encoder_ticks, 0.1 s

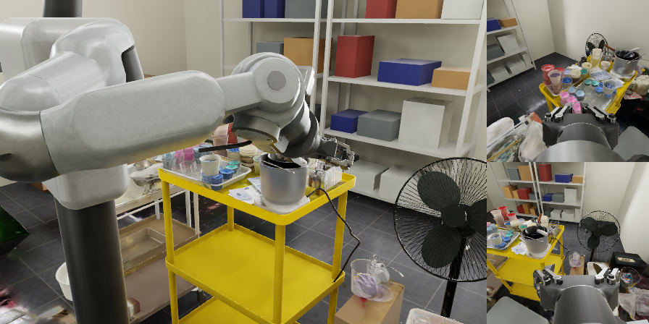R joints 42 -55 -64 124 54 -32 -52, 297 -447 274, 76 31 -57, 40 -92 3, 89. L joints 135 -34 -109 -120 -52 31 48, 348 398 259, 66 -45 -60, -58 -82 -2, 21. Camera -266 -900 536, 60 73 -34, 77 -63 0
2529,1426,1314,3463,2666,1684,1453,89,3587,1661,813,687,1455,2399,2597,21

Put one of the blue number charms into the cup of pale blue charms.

2529,1426,1314,3463,2666,1684,1453,89,3573,1777,847,715,1477,2389,2595,20
